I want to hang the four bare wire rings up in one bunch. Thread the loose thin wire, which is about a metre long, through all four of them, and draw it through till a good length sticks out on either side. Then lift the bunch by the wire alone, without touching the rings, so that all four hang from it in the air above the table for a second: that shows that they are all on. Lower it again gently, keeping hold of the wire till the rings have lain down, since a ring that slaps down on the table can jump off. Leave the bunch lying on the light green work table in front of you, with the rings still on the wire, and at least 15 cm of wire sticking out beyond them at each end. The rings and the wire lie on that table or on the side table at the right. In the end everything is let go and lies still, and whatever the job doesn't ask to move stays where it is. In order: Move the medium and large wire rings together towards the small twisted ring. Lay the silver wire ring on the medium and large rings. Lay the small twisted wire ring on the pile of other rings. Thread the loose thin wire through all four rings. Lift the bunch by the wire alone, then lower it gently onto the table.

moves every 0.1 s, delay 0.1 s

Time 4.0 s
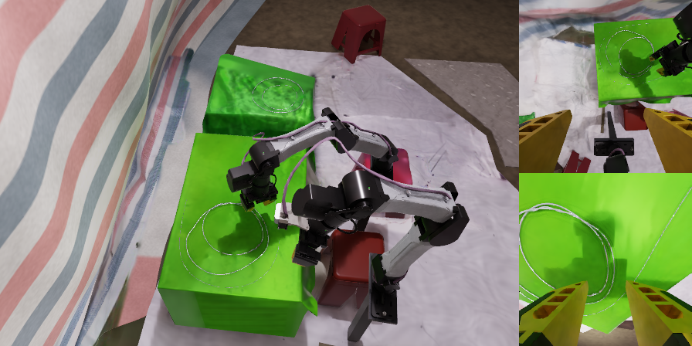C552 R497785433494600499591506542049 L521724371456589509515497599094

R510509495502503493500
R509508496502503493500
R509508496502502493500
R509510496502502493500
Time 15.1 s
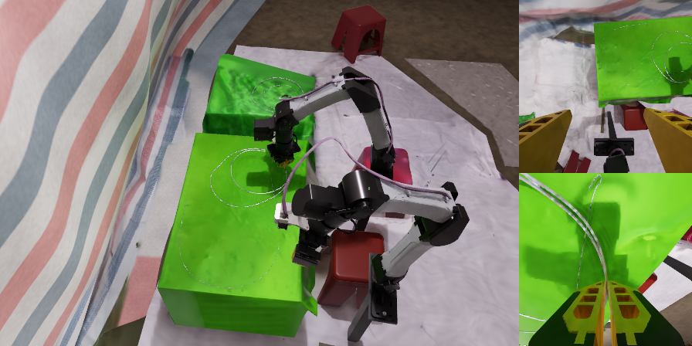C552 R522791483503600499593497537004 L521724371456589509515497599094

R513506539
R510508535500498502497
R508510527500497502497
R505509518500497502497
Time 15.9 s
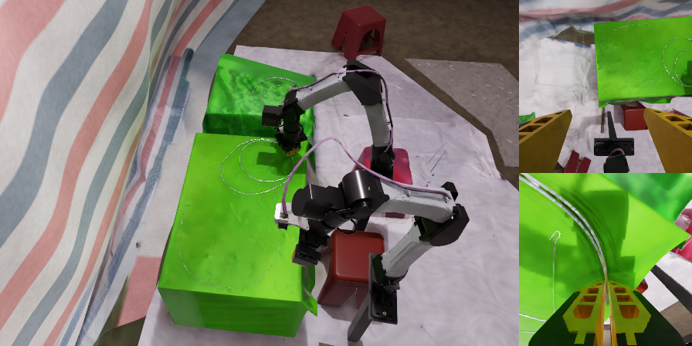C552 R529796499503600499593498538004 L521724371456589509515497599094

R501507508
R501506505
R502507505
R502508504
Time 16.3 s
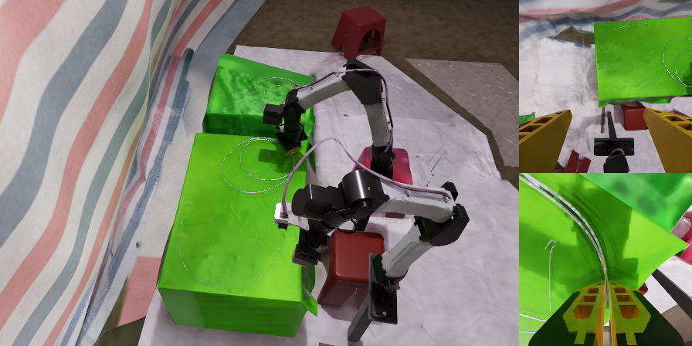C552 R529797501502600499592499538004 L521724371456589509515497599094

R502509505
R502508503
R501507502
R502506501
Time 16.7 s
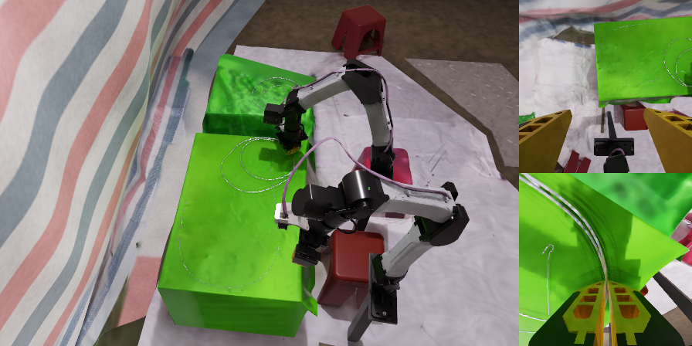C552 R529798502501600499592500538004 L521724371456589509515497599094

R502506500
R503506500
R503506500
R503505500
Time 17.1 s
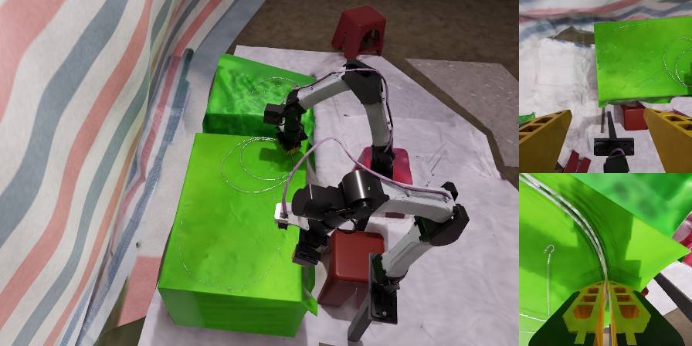C552 R529798502501600499592500538004 L521724371456589509515497599094

R501504500
R500503500
R500502500
R501502499
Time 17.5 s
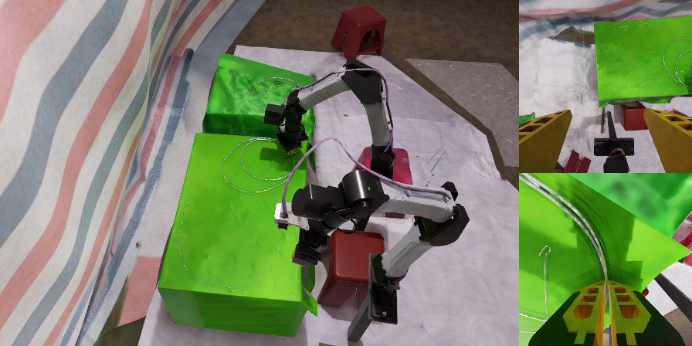C552 R529799502500600499593500538004 L521724371456589509515497599094

R501502499
R501502499
R501502500
hold
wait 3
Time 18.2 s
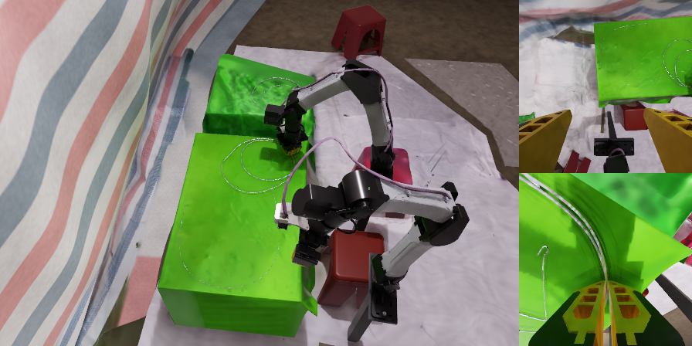C552 R529799502501600499593500538004 L521724371456589509515497599094

hold
R500500500500500500514
R500500500500500500511
R500500500500500500509
hold
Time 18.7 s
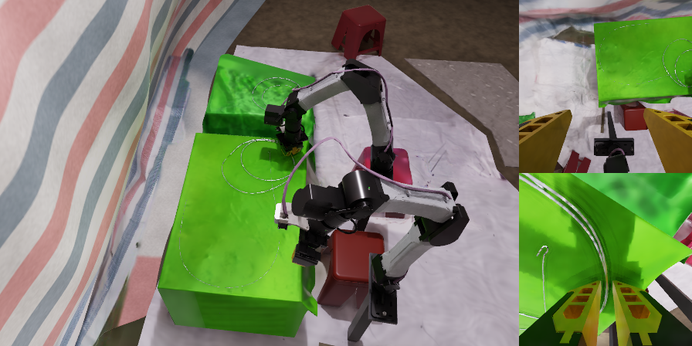C552 R529799502501600499593500538015 L521724371456589509515497599094

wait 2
R500495500
R500490500
R501481505500502500508
R502472510500503500508
R502466523501507501515
R503463533501511501511
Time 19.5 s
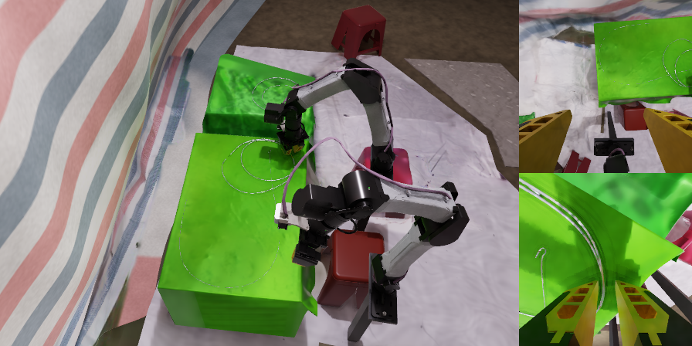C552 R530797505503600498594498535026 L521724371456589509515497599094

R503467530501510502506
R505473532501511501510
R507478534501511501510
R507480540501513501506
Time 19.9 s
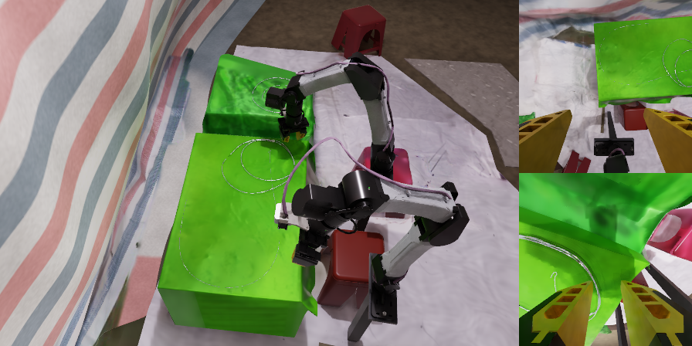C552 R532791516502600498597498523041 L521724371456589509515497599094

R505483533501511501500
R505487532501511500511
R506491532500511499511
R507492538500513499506
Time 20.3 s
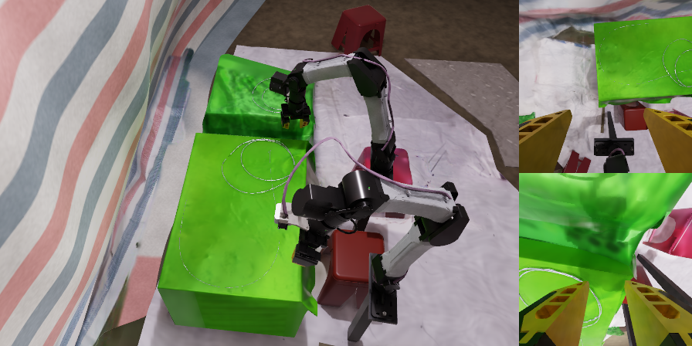C552 R533788528500600499599500510052 L521724371456589509515497599094

R506493533500512499500
R507492534500512499510
R506492534500513499510
R506491539500515499506
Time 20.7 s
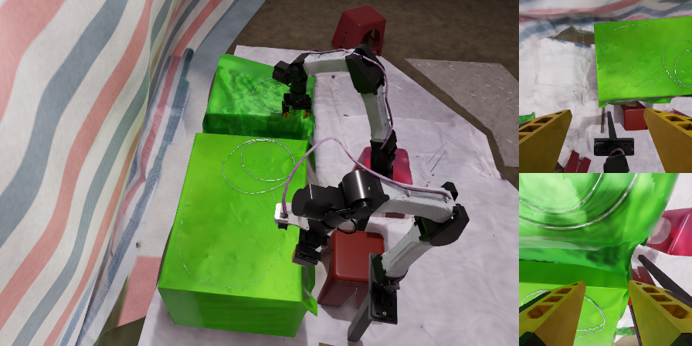C552 R535787540499600499600501497061 L521724371456589509515497599094

R506492532500513499500
R507493533499513498500
R507495532499513498500
R507495535499514498500
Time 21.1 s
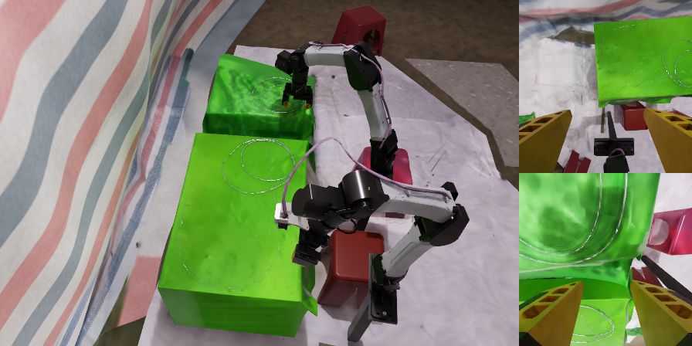C552 R536785553499600500599501484061 L521724371456589509515497599094

R508496528499512498500
R508496523499511498500
R506497518499509498500
R504497516499508498500
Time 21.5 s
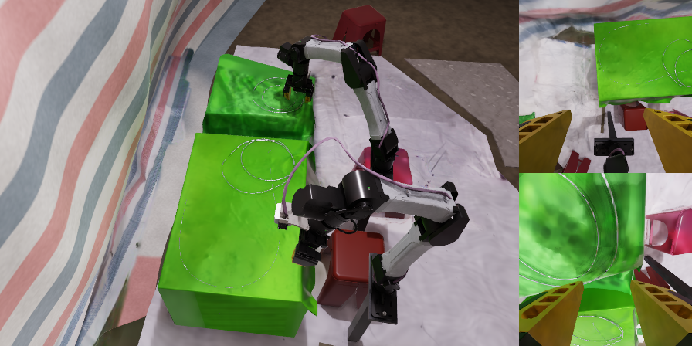C552 R538785562499600499596501473061 L521724371456589509515497599094

R504498514499507498500
R505498512499506499500
R504497509499505499500
R503497508499505499500
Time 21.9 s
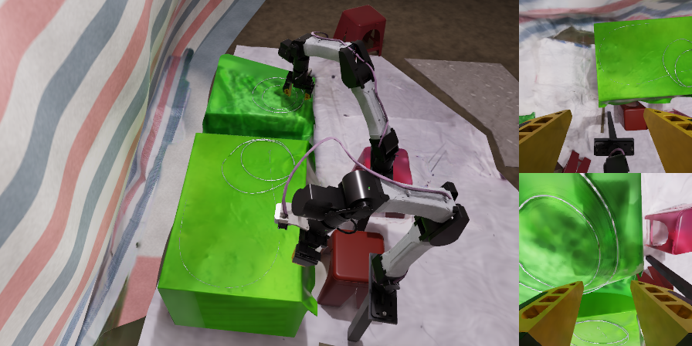C552 R540786567500600499595500468061 L521724371456589509515497599094

R502498508500504499500
R502499507500504499500
R502499507499504499500
R502498505500504499500
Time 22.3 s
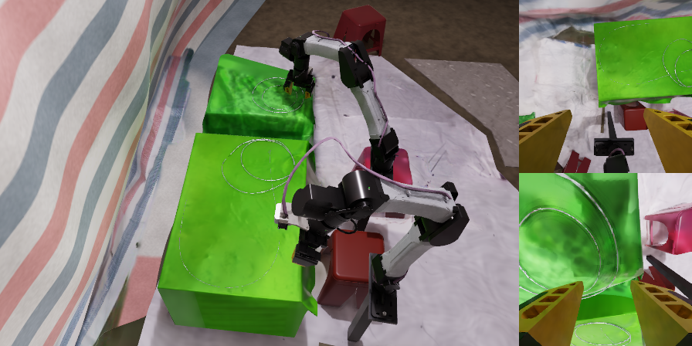C552 R540786569500600499594500466061 L521724371456589509515497599094

R501497503500503499500
R501497500
R501497500
R501497500
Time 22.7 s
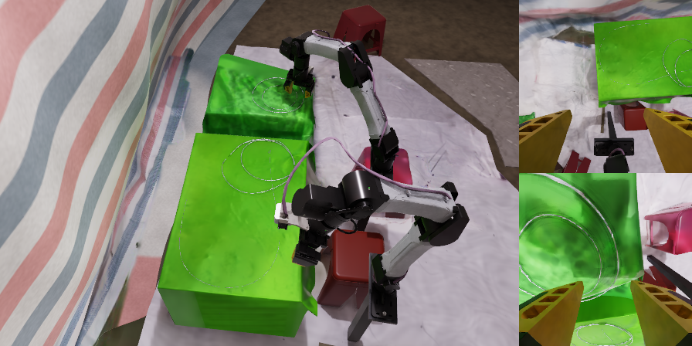C552 R540787570500600499594500465061 L521724371456589509515497599094

R501497500
R500497500
hold
hold
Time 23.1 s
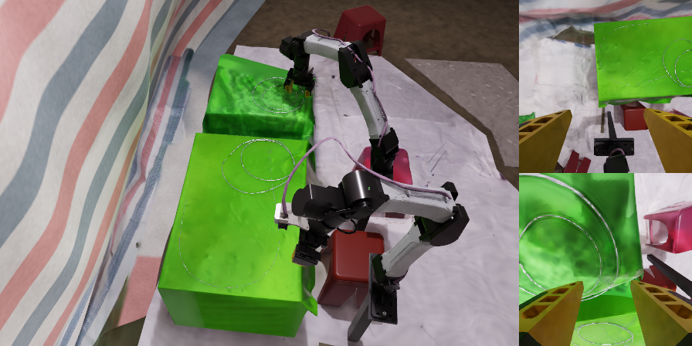C552 R540786570500600499593500464061 L521724371456589509515497599094

hold
hold
hold
hold
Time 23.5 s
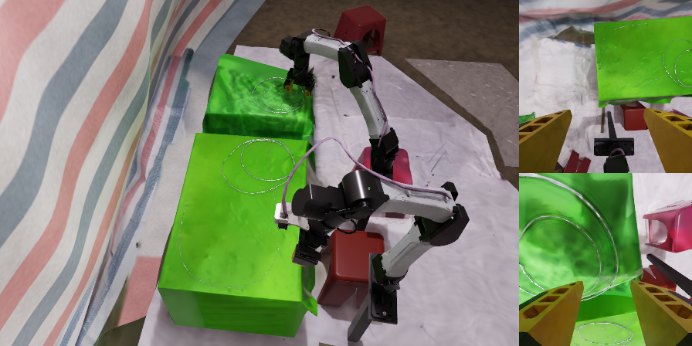C552 R540786570500600499593499463061 L521724371456589509515497599094

hold
R503504502
R505508504
R504515503
R504522502
R503525502
R501525502
R499523503
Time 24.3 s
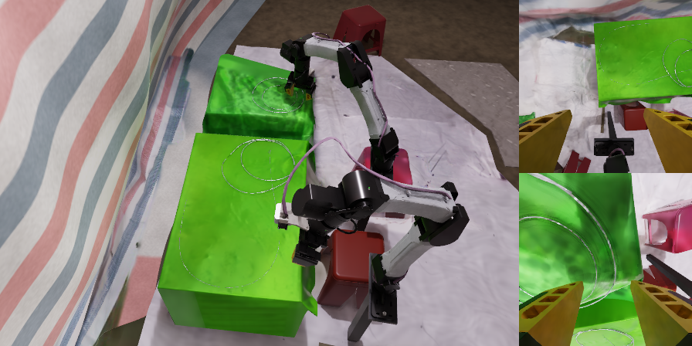C552 R541791570501600498593498463061 L521724371456589509515497599094

R500521503
R500518503
R500517503
R500513503
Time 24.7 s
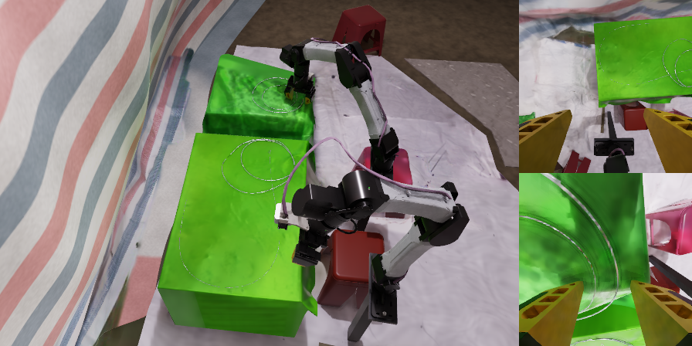C552 R541796570501600498593499463061 L521724371456589509515497599094

R501510502
R501508501
R501508501
R501508501
R501508501
R501508501500499500460
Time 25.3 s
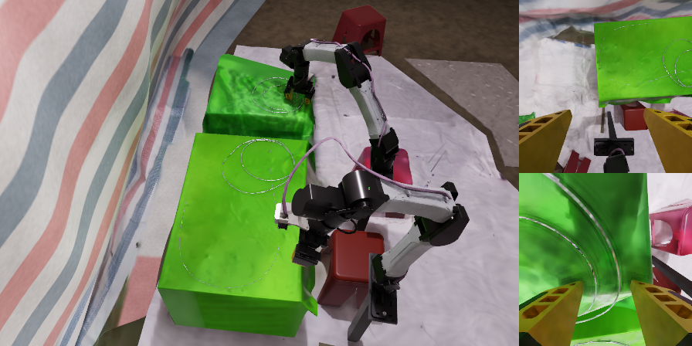C552 R541796570501600498593499463061 L521724371456589509515497599094

R501508501500499501460
R503508500500499500460
R504508498499499499478
R504508498499499499489
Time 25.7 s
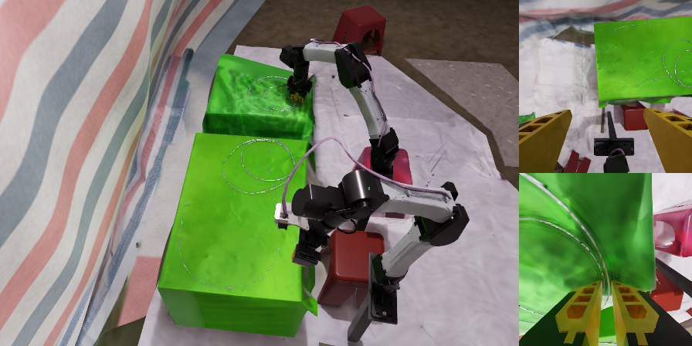C552 R541796571500600500593500463006 L521724371456589509515497599094

R504505498498500499495
R504505498498500499495
R504505497498500499495
R504498497
R504491497
R504483498
R504476498
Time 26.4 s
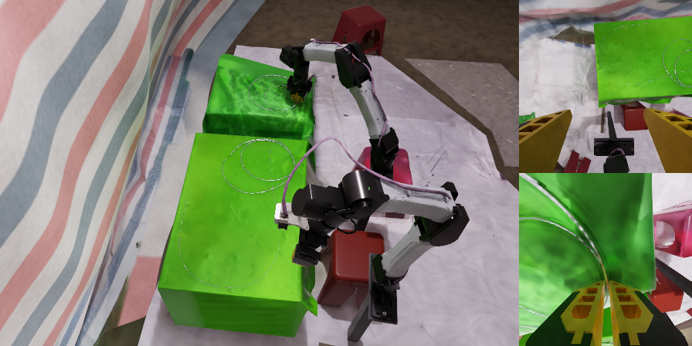C552 R541796571500600499593500463006 L521724371456589509515497599094

R502470499
R501468500
R501475499
R502482498
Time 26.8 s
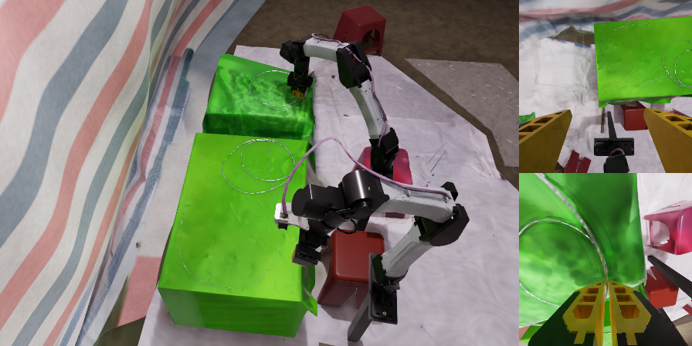C552 R541790572501600499593499463004 L521724371456589509515497599094

R502487497
R501488499
R500488500
R499488501
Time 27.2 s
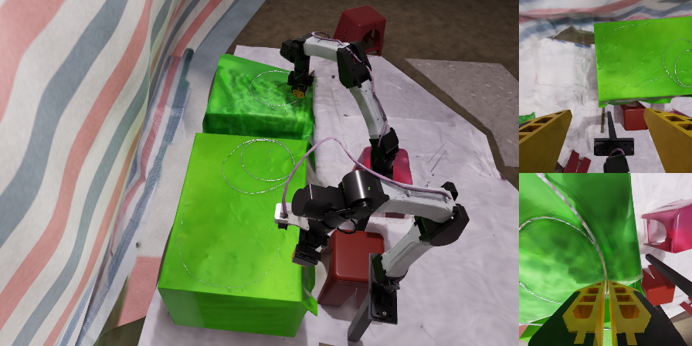C552 R542789570502600497593497463004 L521724371456589509515497599094

R498489502
R498490502502499502497
R498491501
R499493501
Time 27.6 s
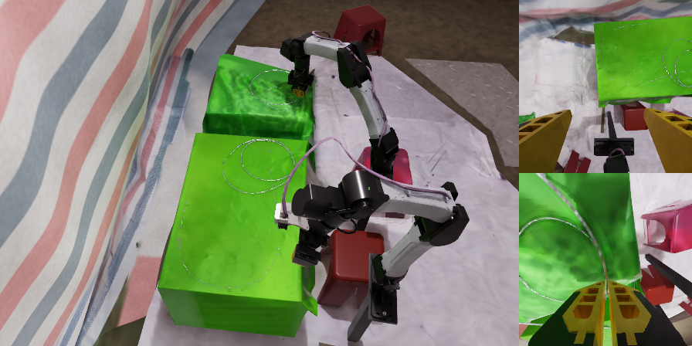C552 R542788571502600497593497463004 L521724371456589509515497599094

R499494501
R499496500
hold
hold
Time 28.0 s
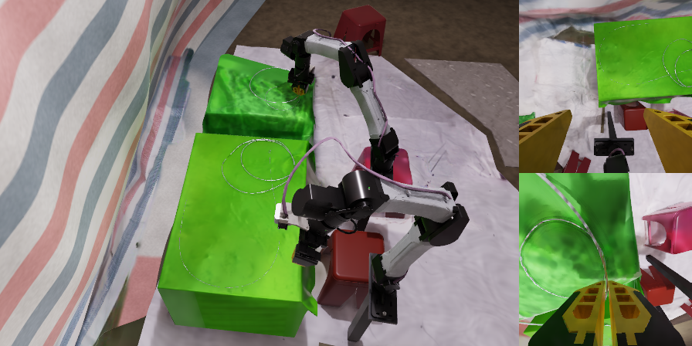C552 R542786571501600499593499463004 L521724371456589509515497599094

R500502499
R500502499
R500502500
R500502499
R500502500
R500502500
R500502500
R500502500
R500502500
R500502500
hold
R499502495
R498503490
R496503476500498500497
R492499467501496501497
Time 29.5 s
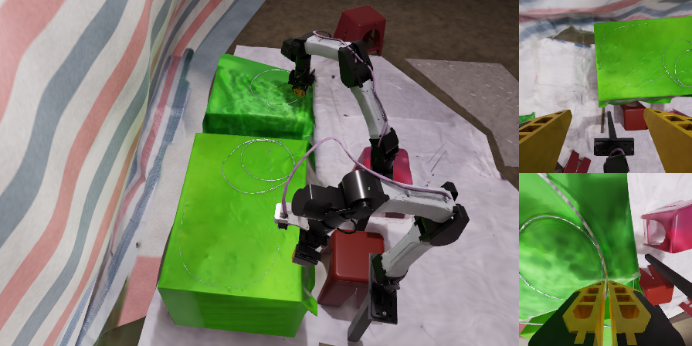C552 R543789568502600496593496464004 L521724371456589509515497599094

R487495459502493502497
R481494457503491503497
R482497458503490503497
R487499473503494503497
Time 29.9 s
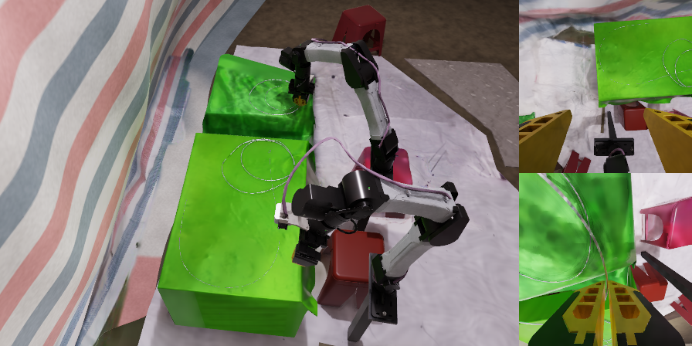C552 R541788554503600496596496473004 L521724371456589509515497599094

R488501473502493502497
R488501470502492502497
R488501460502489502497
R488499464502490502497
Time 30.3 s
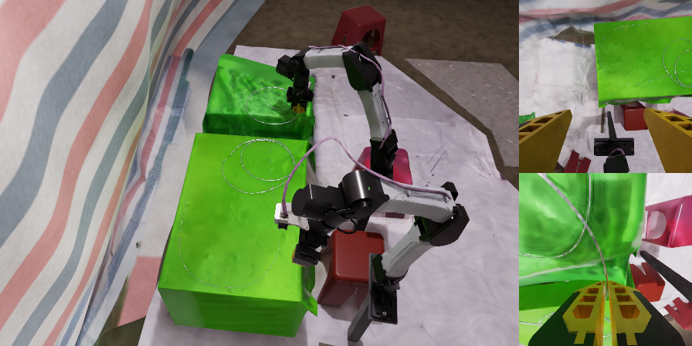C552 R539789543503600497598497482004 L521724371456589509515497599094

R487499466502490502497
R488500467502490502497
R489503460502489502497
R491502465501490501497
